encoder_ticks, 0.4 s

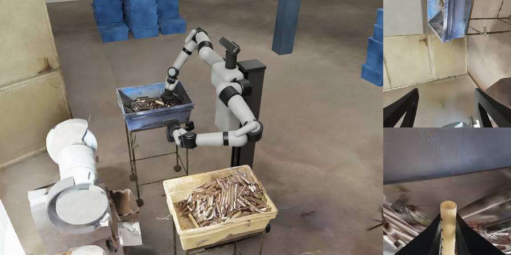R joints -45 99 -81 -108 -57 -16 -24, 232 -447 784, 16 -12 -98, 65 76 1, 14. L joints -7 75 -7 -124 -30 -57 -11, 380 114 991, 17 -92 -35, -6 34 -94, 62. Camera 741 1503 1972, -28 -78 -56, -94 34 0
1537,3173,1122,821,1404,1862,1778,14,1972,2896,1970,640,1704,1403,1926,62

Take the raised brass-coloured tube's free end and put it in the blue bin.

1535,3176,1120,816,1403,1861,1779,30,1972,2896,1970,640,1704,1403,1926,63
